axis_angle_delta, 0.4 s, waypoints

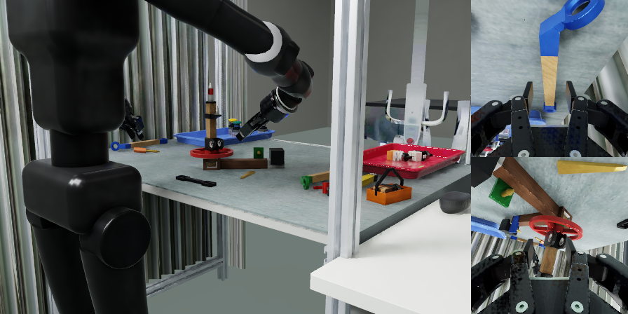R 426 -95 114, 1 81 -59, -96 -15 -23, 46. L 466 497 46, 52 7 -85, -13 99 0, 44. Camera -503 -952 289, 71 68 -19, 69 -72 -1

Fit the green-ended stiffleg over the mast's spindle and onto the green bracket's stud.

right position: 2.8 -6.3 -1.8; rotation: -0.63 -0.47 0.62 26.0; gripper: 4.6
left position: 0.0 0.0 0.0; gripper: 4.4
